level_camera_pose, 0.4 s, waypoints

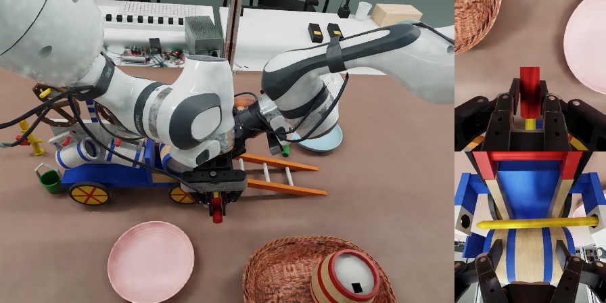R 13 582 529, -74 67 -6, 8 0 -100, 74. L 39 614 361, 14 95 -27, -99 13 -7, 23. Camera 745, 8 75 66, 99 -10 0
R503646382426567494508500400074 L510653340514595473401513493023

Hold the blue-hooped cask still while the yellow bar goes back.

L510654345514595473401512492000
